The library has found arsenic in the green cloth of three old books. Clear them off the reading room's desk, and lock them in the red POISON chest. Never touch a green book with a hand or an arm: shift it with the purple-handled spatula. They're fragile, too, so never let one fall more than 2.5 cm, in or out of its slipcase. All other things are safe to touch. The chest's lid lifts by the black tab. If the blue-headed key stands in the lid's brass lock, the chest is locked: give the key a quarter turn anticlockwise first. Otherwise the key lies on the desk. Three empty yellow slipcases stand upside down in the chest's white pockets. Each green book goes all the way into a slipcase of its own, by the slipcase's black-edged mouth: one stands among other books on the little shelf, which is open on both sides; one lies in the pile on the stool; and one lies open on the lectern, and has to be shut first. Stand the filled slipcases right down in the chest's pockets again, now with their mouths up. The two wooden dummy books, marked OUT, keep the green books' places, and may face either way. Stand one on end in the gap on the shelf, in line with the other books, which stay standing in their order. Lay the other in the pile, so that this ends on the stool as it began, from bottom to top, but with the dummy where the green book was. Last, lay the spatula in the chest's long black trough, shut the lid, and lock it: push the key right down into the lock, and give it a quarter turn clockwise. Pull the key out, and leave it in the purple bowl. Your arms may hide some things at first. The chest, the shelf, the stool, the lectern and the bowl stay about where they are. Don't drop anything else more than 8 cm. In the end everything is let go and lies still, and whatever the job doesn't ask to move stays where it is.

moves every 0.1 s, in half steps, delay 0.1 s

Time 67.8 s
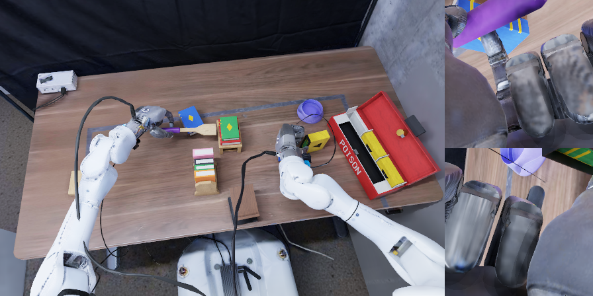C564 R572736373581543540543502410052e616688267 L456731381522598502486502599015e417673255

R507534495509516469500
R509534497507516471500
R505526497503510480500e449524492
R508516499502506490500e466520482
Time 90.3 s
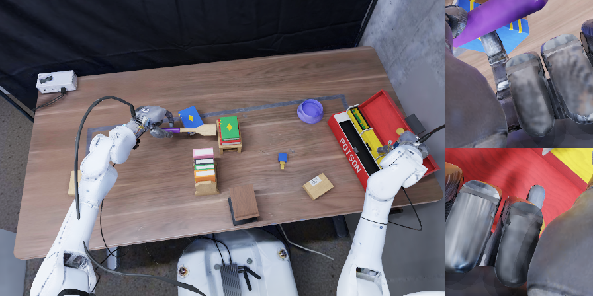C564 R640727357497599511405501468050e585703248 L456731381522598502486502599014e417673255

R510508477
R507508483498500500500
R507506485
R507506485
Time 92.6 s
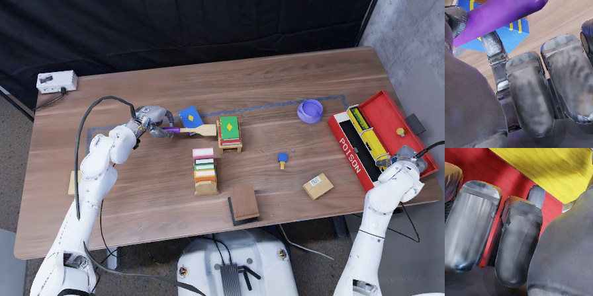C564 R643739352497599510405501468050e582704242 L456731381522598502486502599014e417673255

R498506500e510500500
Re510500500
hold
hold
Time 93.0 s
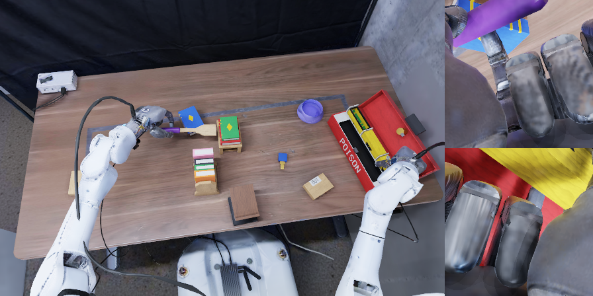C564 R643740351497599510405500469050e582704241 L456731381522598502486502599014e417673255

hold
hold
R500500500498500500460
R498500500498500500460
R500498502500500500473
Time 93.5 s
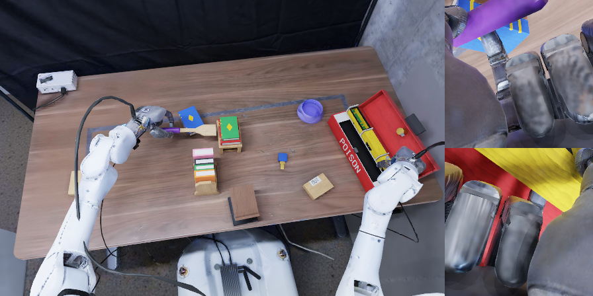C564 R643740351497600509405500468028e583704241 L456731381522598502486502599014e417673255

R500498502500500500475
R500494502500500500475
R502490502500500500475
R504476503
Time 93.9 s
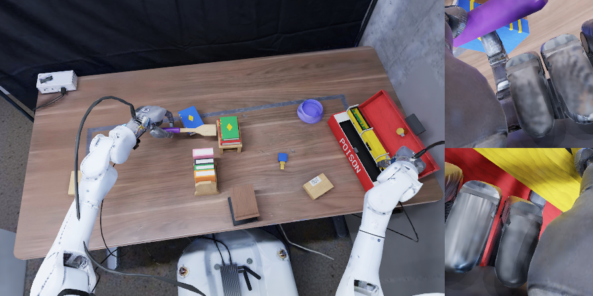C564 R642740351497600509405500468028e583704242 L456731381522598502486502599014e417673255

R504466503
R503456505
R503454505
R503448505
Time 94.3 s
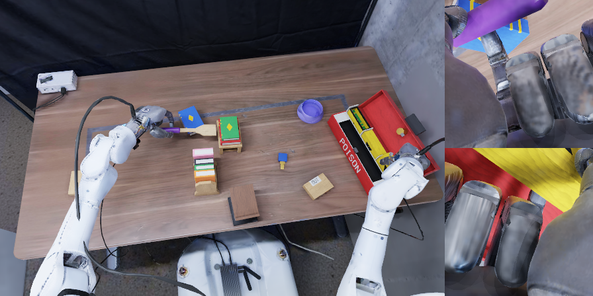C564 R643733352496600509405499468028e584704244 L456731381522598502486502599014e417673255

R504446503
R502440502503500496490
R500438502503502494490
R488440502506500487490e472500508
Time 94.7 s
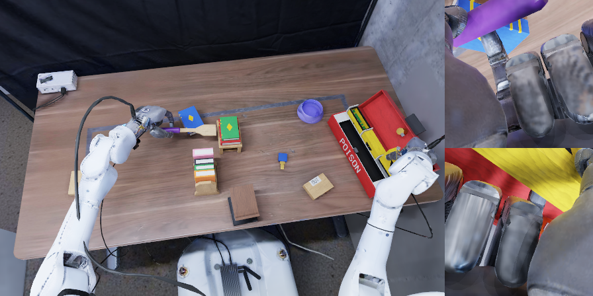C564 R643724352498600509405501469028e585704246 L456731381522598502486502599014e417673255

R477444502509498481490e459502493
R458460521512498490490
R449470538514500498490
R447480554513498510490
